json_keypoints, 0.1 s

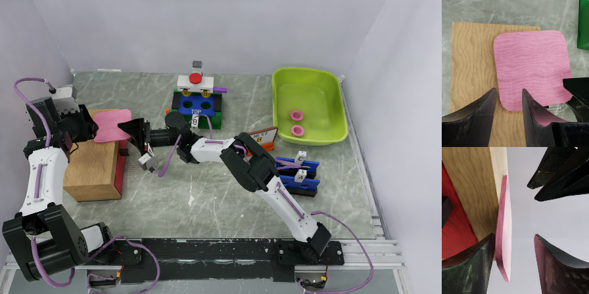R 350 281 144, -12 99 1, -1 -1 100, 46. L 339 369 184, 82 -6 -57, 5 -98 17, 31. Camera -178 0 946, 51 -3 -86, -1 -100 4
{"right": {"points": [364.5, 162.2, 142.5, 350.4, 281.7, 110.8, 350.0, 281.0, 176.5]}, "left": {"points": [240.2, 376.4, 251.9, 340.2, 344.4, 188.5, 337.7, 394.4, 179.7]}}

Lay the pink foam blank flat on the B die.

{"right": {"points": [364.5, 165.5, 135.1, 350.5, 284.5, 101.5, 350.5, 284.9, 167.3]}, "left": {"points": [244.3, 383.3, 268.9, 350.4, 356.7, 213.5, 348.0, 406.4, 207.8]}}
